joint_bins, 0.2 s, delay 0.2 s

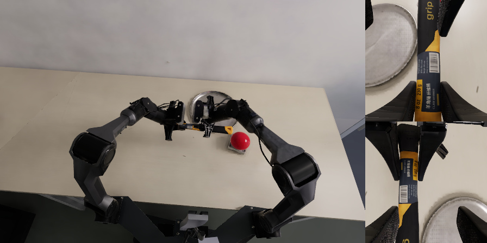R joints 23 101 -78 28 45 -78, 351 -17 196, 26 53 -81, 96 -3 29, 60. L joints -20 104 -67 -52 47 109, 338 45 154, 15 -65 -75, -98 2 -21, 25. Camera -112 27 959, 50 2 -86, 8 -100 2

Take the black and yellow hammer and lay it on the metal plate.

128 127 128 127 129 131 158 127 128 127 129 128 127 0
